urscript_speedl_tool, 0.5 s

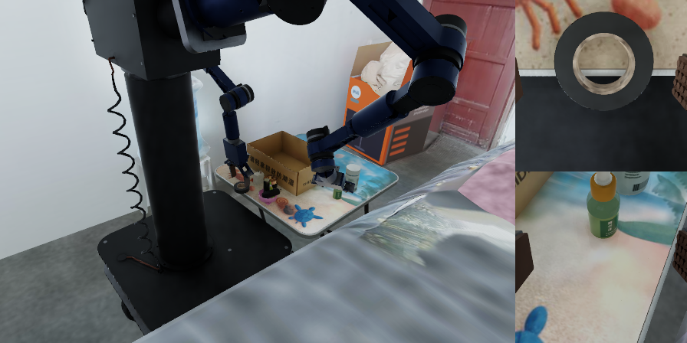R 262 688 1008, 29 67 68, 92 1 -40, 73. L -66 747 1138, 10 99 9, 65 0 -76, 75. Camera 786, 0 53 85, 100 0 0

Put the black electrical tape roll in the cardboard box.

speedl(in_tool([0.000, 0.000, 0.000, 0.00, 0.00, 0.00]), a=5) # right
rq_move(0) # right
speedl(in_tool([-0.005, 0.007, 0.023, 0.00, 0.00, 0.00]), a=5) # left
rq_move(0) # left
